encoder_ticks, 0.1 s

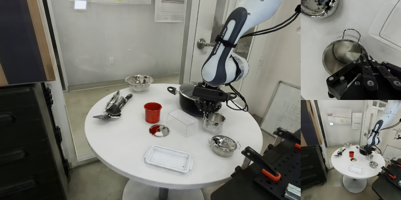R joints -11 38 0 -130 -4 168 54, 499 -92 55, 0 0 -100, 87 49 0, 3. Camera 38 552 519, 74 -50 -45, -56 -83 2
1923,2477,2045,566,2004,3964,2658,3

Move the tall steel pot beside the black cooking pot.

1924,2480,2043,572,2011,3961,2654,0
